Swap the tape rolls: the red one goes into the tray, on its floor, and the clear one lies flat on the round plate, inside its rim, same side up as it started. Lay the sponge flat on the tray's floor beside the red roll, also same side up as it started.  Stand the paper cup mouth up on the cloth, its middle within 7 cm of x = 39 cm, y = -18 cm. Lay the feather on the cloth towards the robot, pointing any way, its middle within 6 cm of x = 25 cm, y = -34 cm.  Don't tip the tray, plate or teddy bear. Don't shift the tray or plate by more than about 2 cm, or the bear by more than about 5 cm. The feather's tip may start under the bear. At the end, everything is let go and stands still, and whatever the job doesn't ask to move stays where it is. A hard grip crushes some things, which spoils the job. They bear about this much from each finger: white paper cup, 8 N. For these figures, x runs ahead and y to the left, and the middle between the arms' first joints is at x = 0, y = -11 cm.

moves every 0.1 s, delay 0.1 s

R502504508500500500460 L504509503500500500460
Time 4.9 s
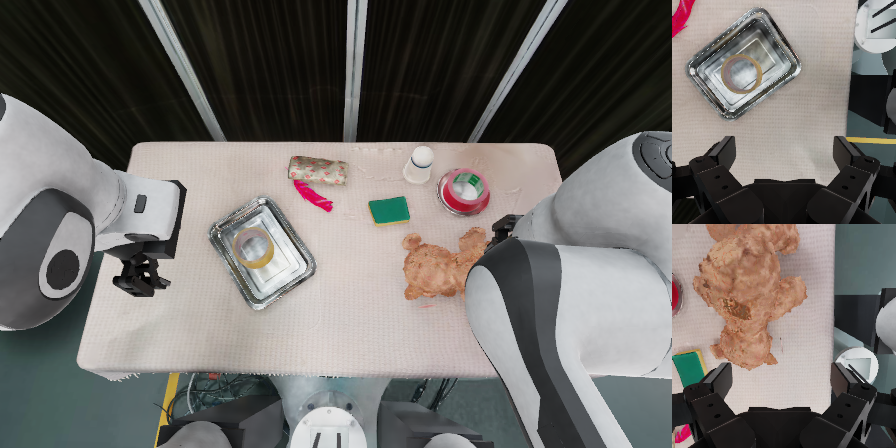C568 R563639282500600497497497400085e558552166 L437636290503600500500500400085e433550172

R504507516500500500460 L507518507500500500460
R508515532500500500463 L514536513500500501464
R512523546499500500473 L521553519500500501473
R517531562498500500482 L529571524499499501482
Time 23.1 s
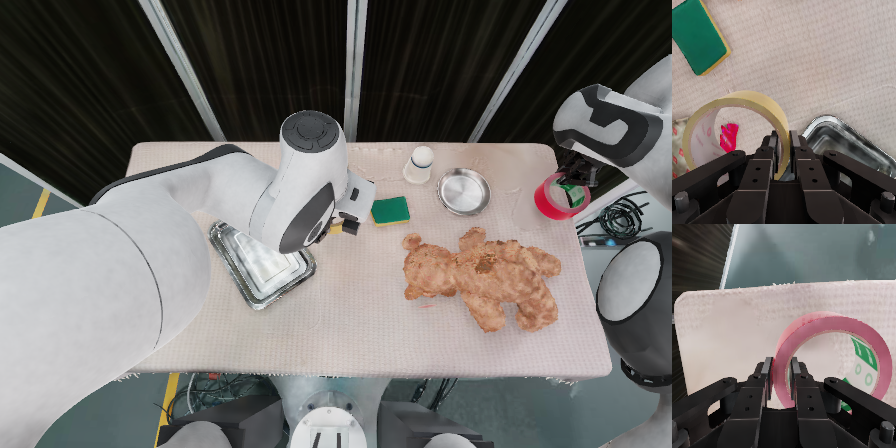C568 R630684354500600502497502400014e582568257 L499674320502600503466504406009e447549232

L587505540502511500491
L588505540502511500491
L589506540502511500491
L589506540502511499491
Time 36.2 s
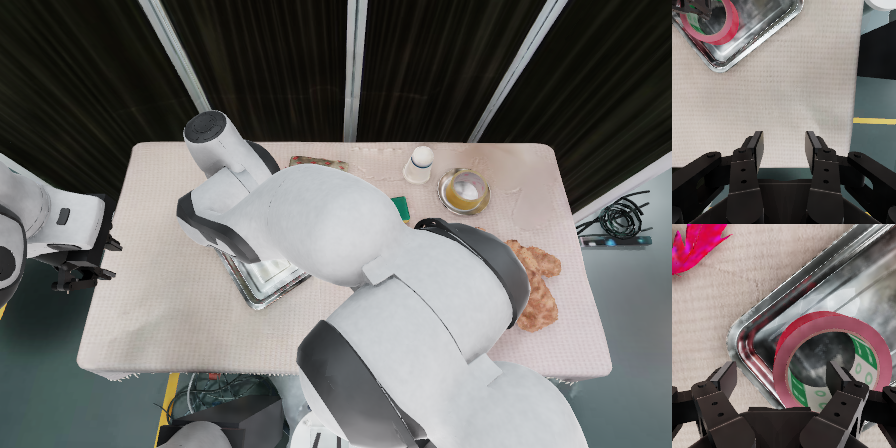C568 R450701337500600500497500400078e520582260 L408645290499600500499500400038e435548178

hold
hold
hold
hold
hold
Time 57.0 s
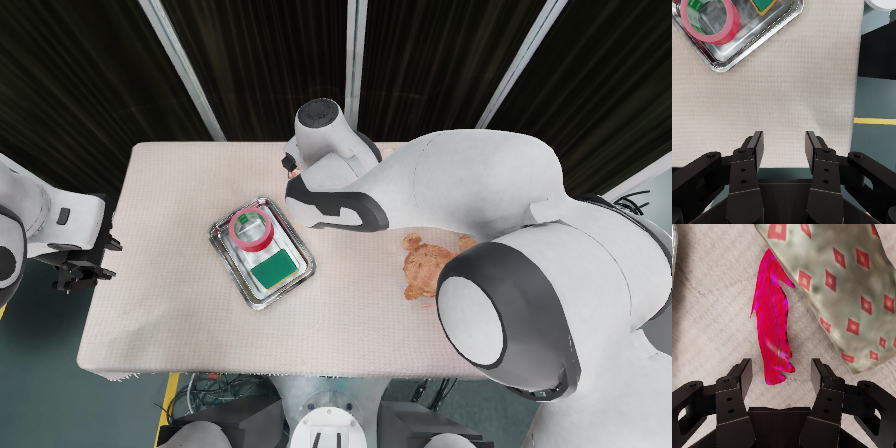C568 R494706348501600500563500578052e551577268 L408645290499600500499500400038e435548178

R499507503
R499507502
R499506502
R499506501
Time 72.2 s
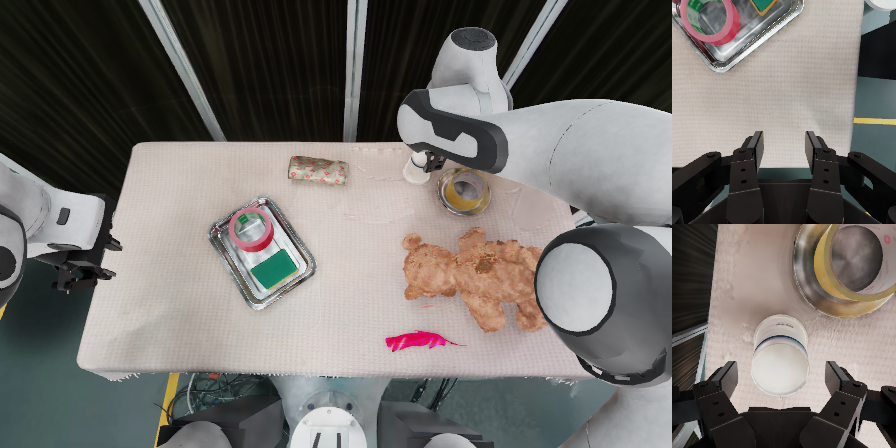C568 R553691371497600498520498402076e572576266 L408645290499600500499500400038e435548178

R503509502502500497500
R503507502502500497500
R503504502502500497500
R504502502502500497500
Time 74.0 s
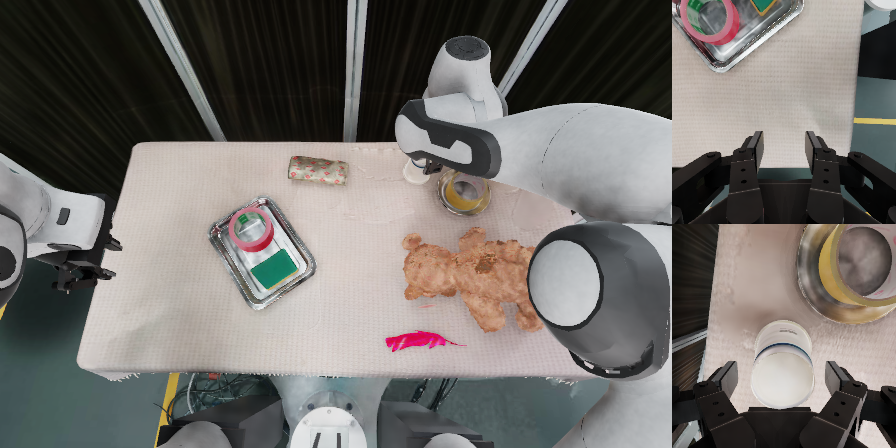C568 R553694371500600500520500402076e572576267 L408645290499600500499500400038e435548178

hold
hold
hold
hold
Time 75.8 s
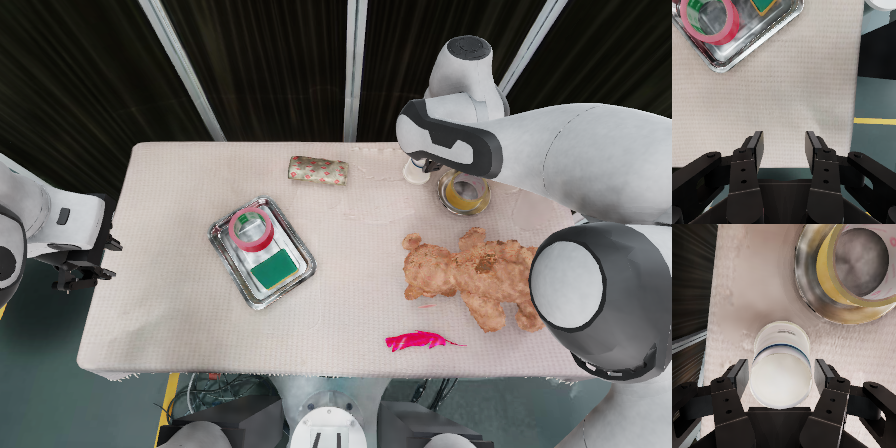C568 R554694371500600500520500402058e572576267 L408645290499600500499500400038e435548178

R499505502
R499507503
R499508503
R500509503
R500510504
R500511504
R500512504
R501512504
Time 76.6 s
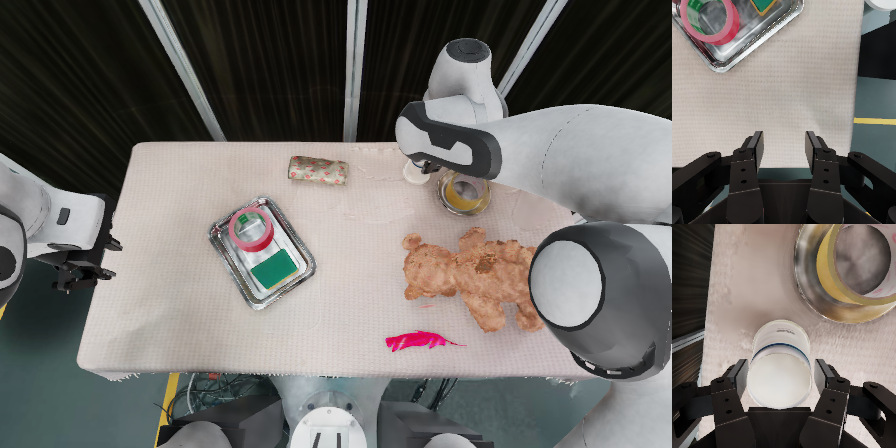C568 R553695371499600500520500402058e572577267 L408645290499600500499500400038e435548178

R501512504
R502511505
R502511505
R502511505
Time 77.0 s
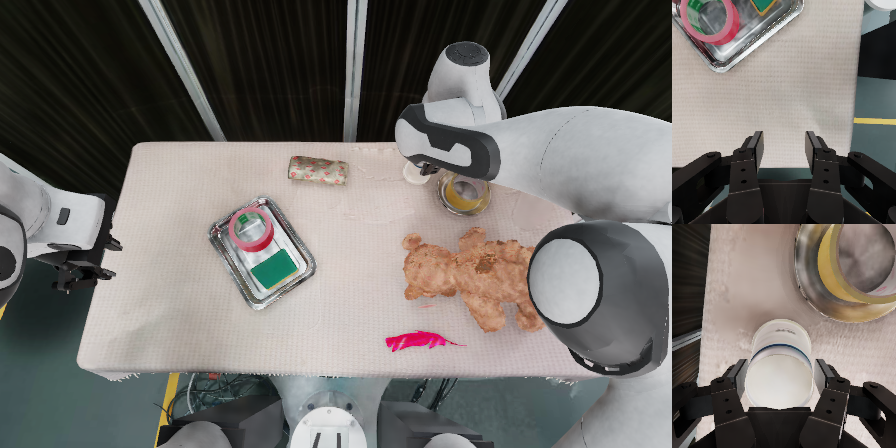C568 R553697371499600500520500402058e572577268 L408645290499600500499500400038e435548178

R502511505
R502511505
R502512505
R502512505
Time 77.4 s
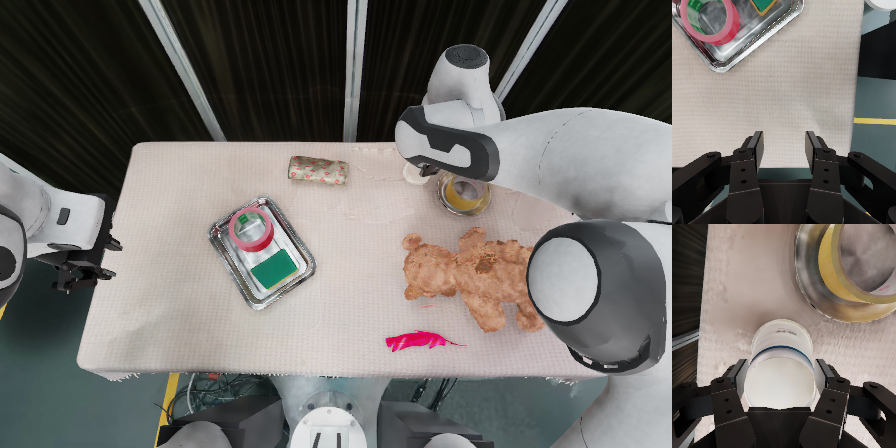C568 R553698371499600500519500402058e572578268 L408645290499600500499500400038e435548178

R502512505
R503512505
R503513505
R502514505
R502516505
R502517505
R502518505
R500500500500500500500
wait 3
R500491500
R500482500
R500466500
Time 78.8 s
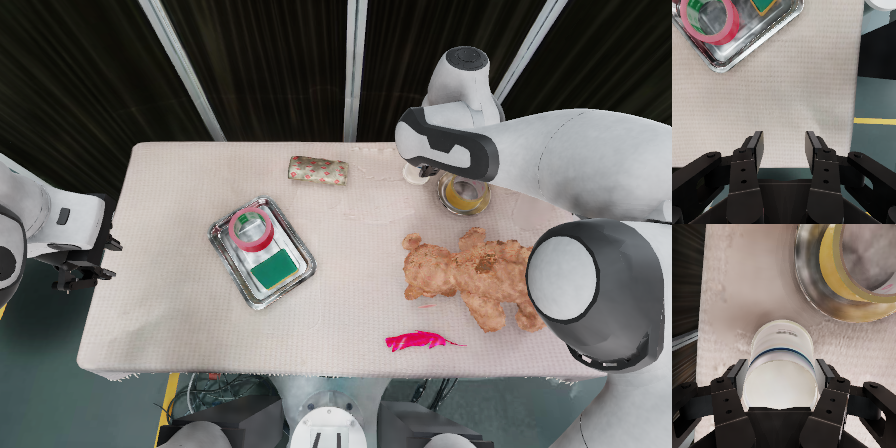C568 R553698371498600500519501402058e572577268 L408645290499600500499500400038e435548178

R501453498
R501452496
R501455495
R501471494
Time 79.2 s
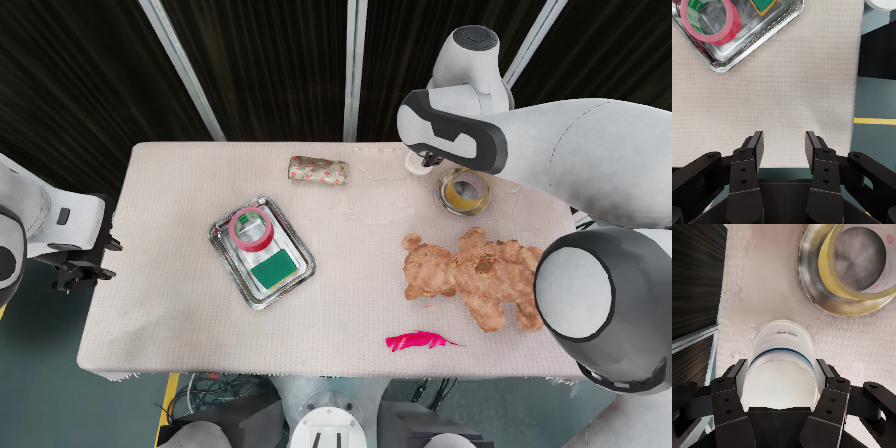C568 R553685372498600502518502402058e571573264 L408645290499600500499500400038e435548178

R501486494
R501497494
R501503494497499500500
R501503495
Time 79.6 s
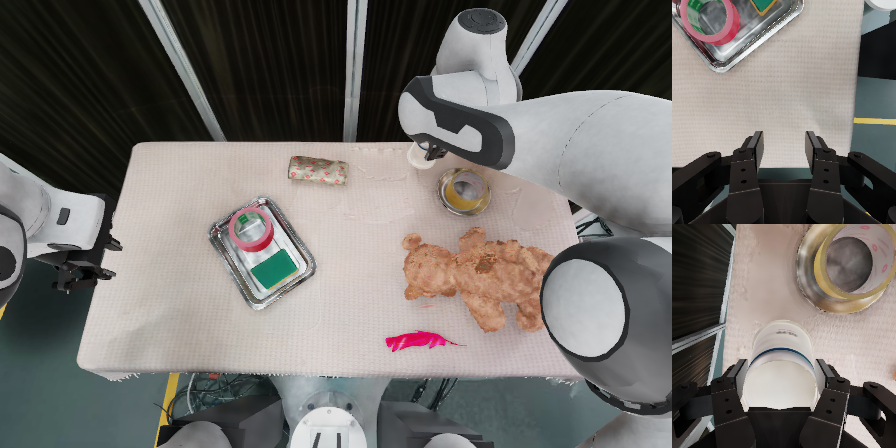C568 R553681372498600502518502402058e571570262 L408645290499600500499500400038e435548178

R501501497
hold
hold
R499499502
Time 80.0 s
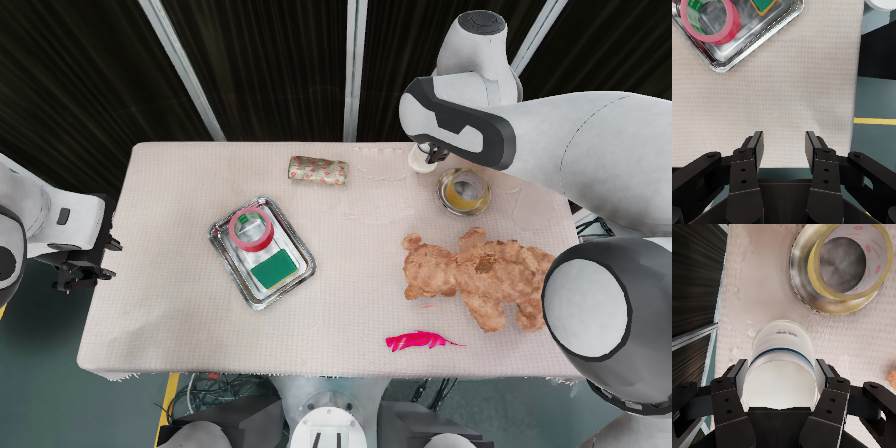C568 R553681370498600500519500402058e571570262 L408645290499600500499500400038e435548178

R499499503
R500499503
R500499503
R500500503
R500500502
R500501502
R500501502
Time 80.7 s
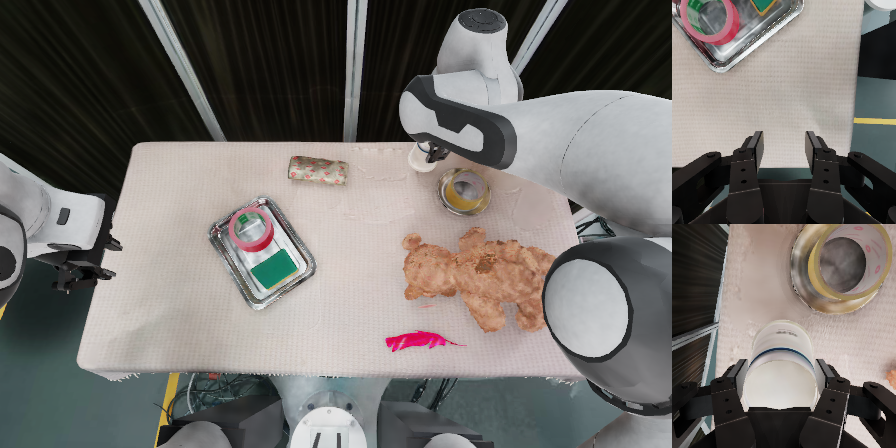C568 R553681370498600500519500402058e571570262 L408645290499600500499500400038e435548178

R500502501
R500502501
R499502501
hold
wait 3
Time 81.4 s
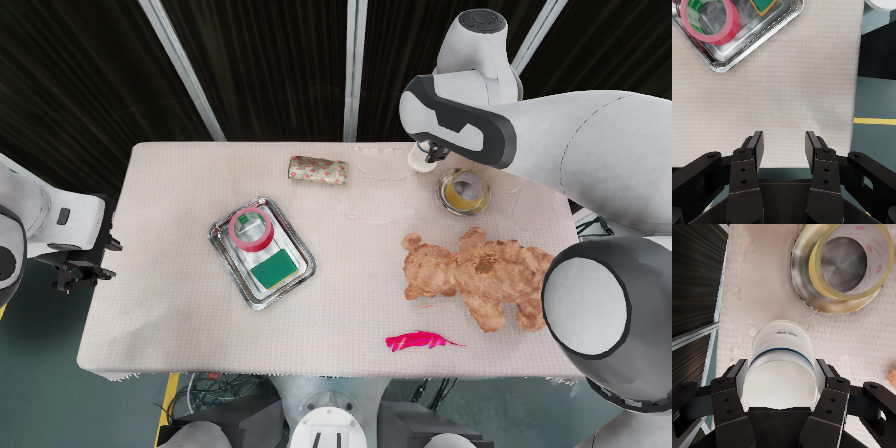C568 R553681371498600499519500402058e571571263 L408645290499600500499500400038e435548178

hold
R495494496502496501500 L500500500500500500540
R490489492503492502500 L500500500500500500540
R481478484505486504500 L500500500500500500540
R475468477507481505500 L500500500500500500535
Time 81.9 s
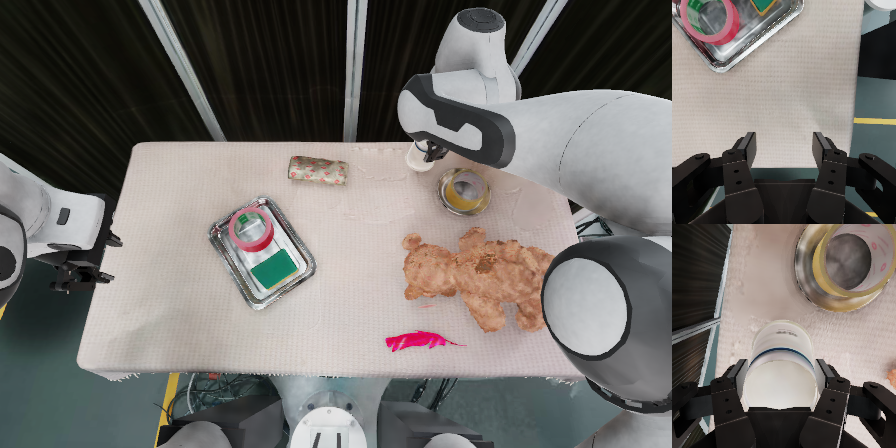C568 R550680371496600500525501403058e571569261 L408645290499600500499500400059e435548178

R470457466510475506500 L500500500500500500526
R466450457511471506500 L500500500500500500517
R465446450512468506500 L500500500500500500508
R466447446513467506500
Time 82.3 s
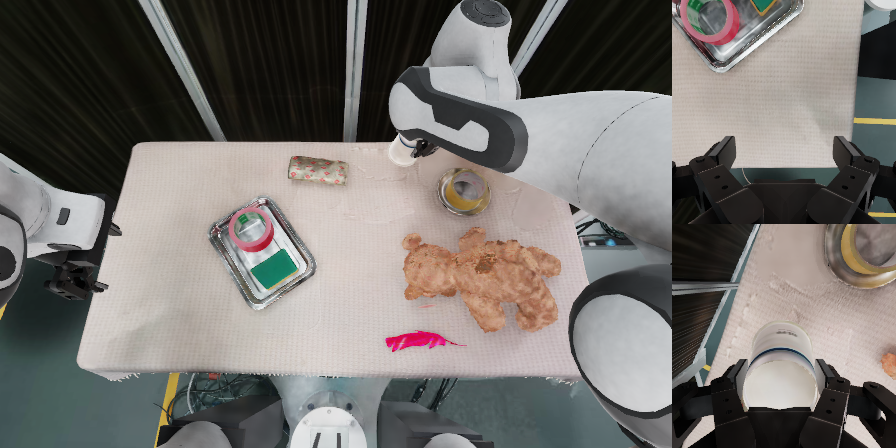C568 R537666365484598506550514415058e570561252 L408645290499600500499500400085e435548178

R467449445513467505500
R469453445514467504500
R471455447514468504500
R472457448514469505500
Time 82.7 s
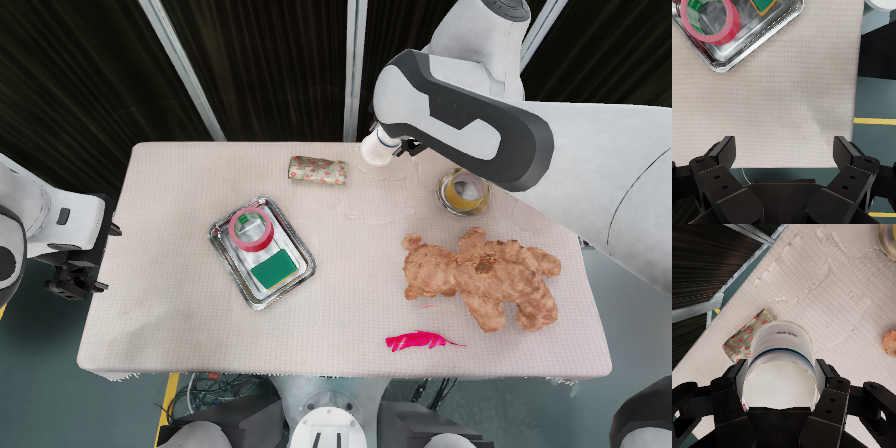C568 R521649354468594511574532440058e565551237 L408645290499600500499500400085e435548178

R474460449514472508500
R476462449514474511500
R480466453513478516500
R483469456512481519500
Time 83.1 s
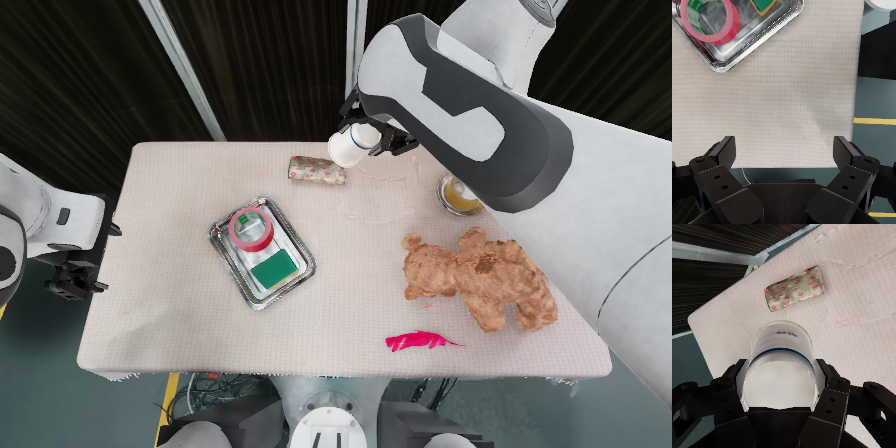C568 R507633342448585511579553470058e556546223 L408645290499600500499500400085e434548178

R487474461511486523500 L504497501500500495500
R488477465509489526500 L508494503500500491500
R488481468508491528500 L516488506499500483500
R488484470506493529500 L522481509499500477500
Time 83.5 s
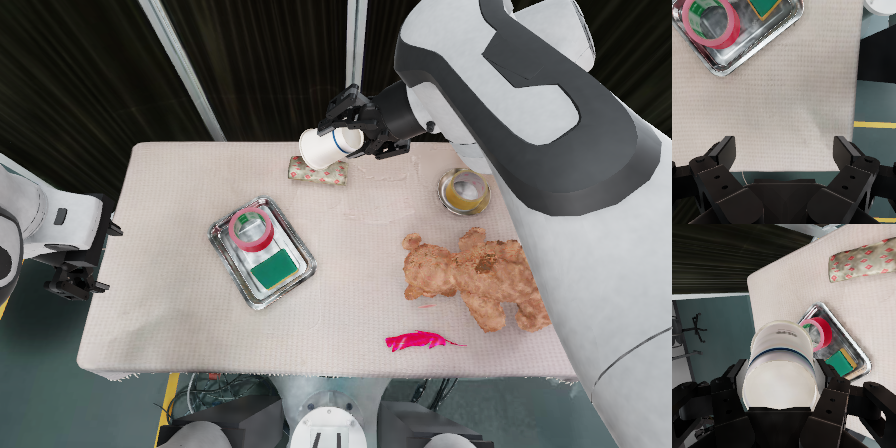C568 R499621333423564508563577488058e551544215 L410645290506600501499501400085e433548178

R488486472505495530500 L529474514499500470500
R488488473504496531500 L532471518499500466500
R488489474503497532500 L533470521498500463500
R487490475502497532500 L533470523498501463500
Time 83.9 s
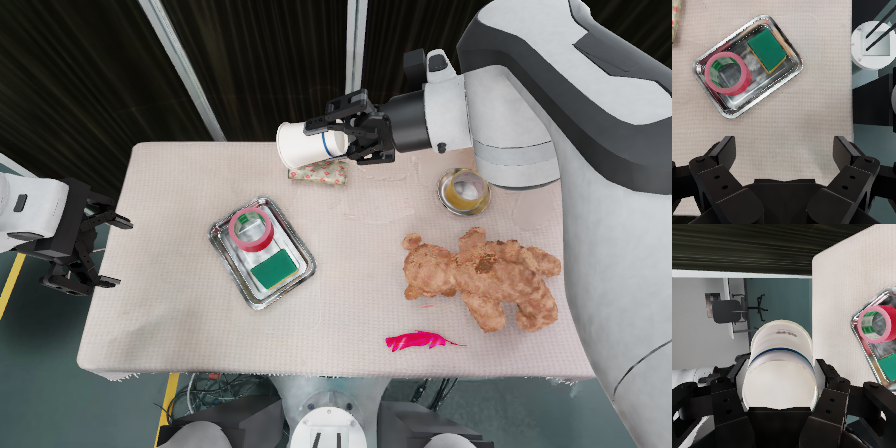C568 R493611327405532504532595497058e552544214 L420637292538593502500502400085e428548179

R487491477501498533500 L532471524498501463500
R487492478501499534500 L532471525498501463500
R487493479500499534500 L532471525498501463500
R488495480499500534500 L531471526498501463500
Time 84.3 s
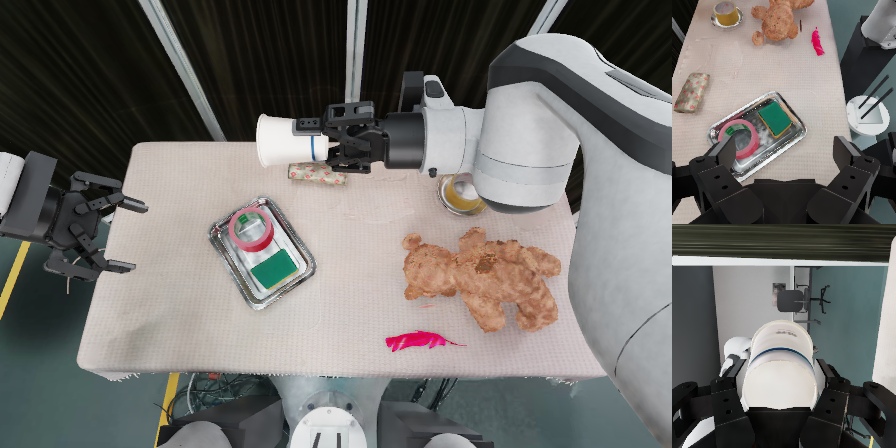C568 R487603321400496500496600501058e555545218 L431628296571571501500501400085e423546187

R488495481499500534500 L530472526498501463500
R488495482498500535500 L529473526498501463500
R488495482498500535500 L529473526499501463500
R487496483497500535500 L528474527499501463500
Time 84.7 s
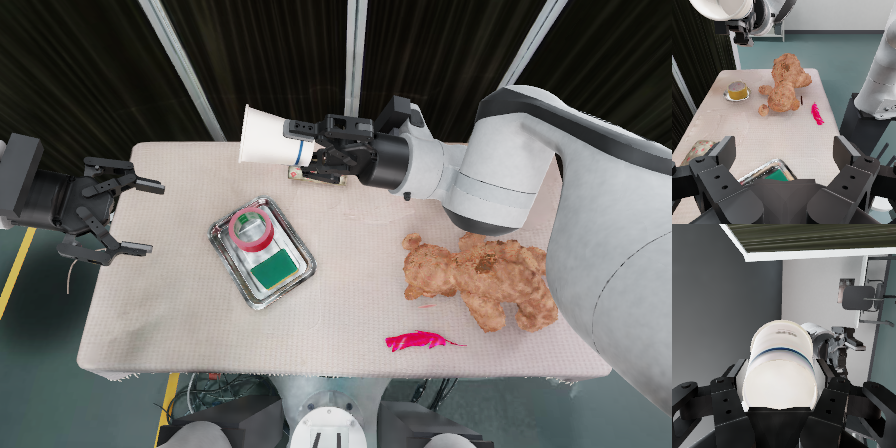C568 R483597317407463498463593503058e559547226 L440619300591542500500500400085e421545197

R486497483497500534500 L529475527499500464500
R486497484496500534500 L529476527499500464500
R488499486496500529500 L534476526499500466500
R489501488496500525500 L539477525500500467500
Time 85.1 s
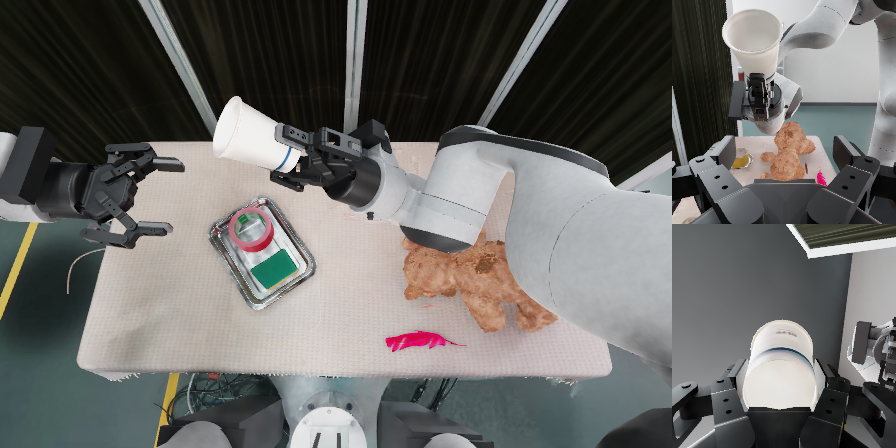C568 R479591313426433498433574502058e563551238 L451609304600503500500500400085e422544210

R492503492496500518500 L544481521500500474500
R494504494497500513500 L548485515500499481500
R496505497497499507500 L548489510499499490500
R496506497498499502500 L547488506500499494500
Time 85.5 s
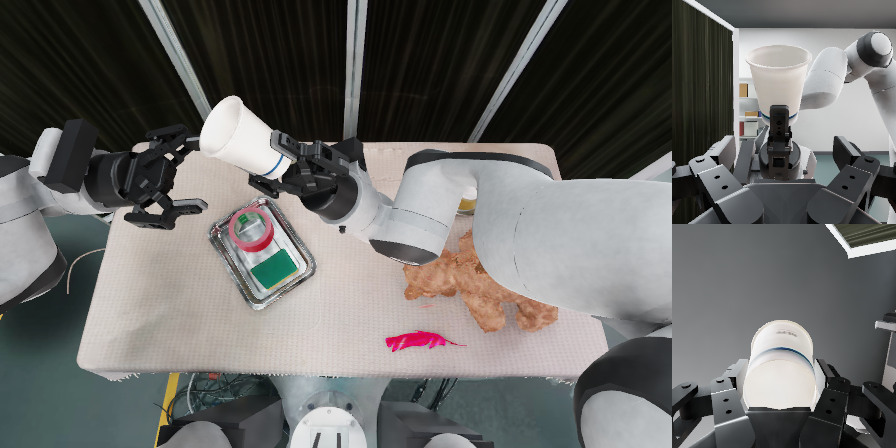C568 R478590310442419499419558502058e565556247 L464602309597478498498500400085e425545219

R496507497 L545489504
R496507496 L545489504499497500500
R496507495498498499500 L537491504499497501500
R495508495498498499500 L529493504498497501500
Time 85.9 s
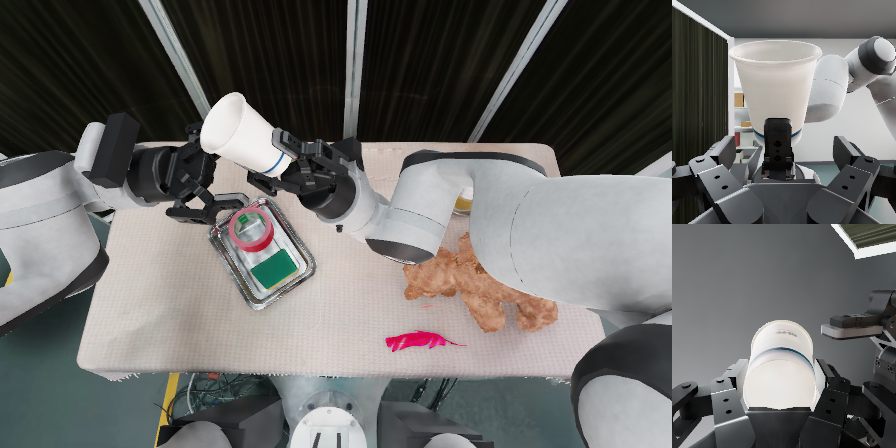C568 R478589311444417499417556502058e565558249 L480598309596474496497502400085e426544217

R496508495498498498500 L516496504498496501500
R496507495498498498500 L508499506497496501500
R498506496 L503501506497496501500
R498504497 L502502507497497500500
